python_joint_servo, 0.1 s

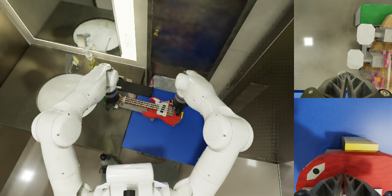R joints -130 72 101 -89 -99 -22 -53, 455 -239 102, 0 0 -100, -96 27 0, 0. L joints -44 -85 69 -76 110 -6 62, 486 120 106, 1 1 -100, 96 -26 0, 0. Camera 40 -39 1083, 44 -2 -90, -2 -100 1
right.servo_j([-2.260, 1.249, 1.768, -1.545, -1.735, -0.386, -0.926])
right.gripper.move(0.000)
left.servo_j([-0.769, -1.480, 1.204, -1.323, 1.912, -0.099, 1.087])
left.gripper.move(0.000)

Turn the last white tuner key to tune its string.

right.servo_j([-2.266, 1.249, 1.768, -1.547, -1.734, -0.387, -0.921])
left.servo_j([-0.783, -1.480, 1.203, -1.314, 1.911, -0.096, 1.116])
